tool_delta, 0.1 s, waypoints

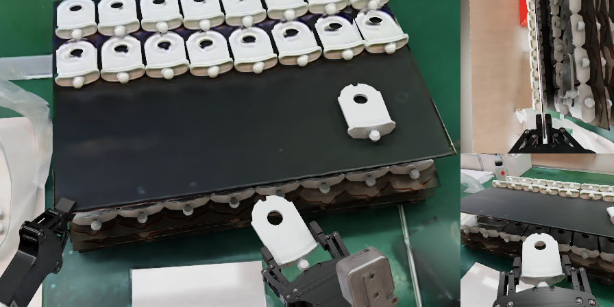R 74 757 234, -45 30 84, 88 0 48, 56. L -193 765 283, 38 17 91, 3 98 -20, 4. Camera 905, 0 91 42, 100 0 0

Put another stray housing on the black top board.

R535523512488489505483 L500500500500500500496
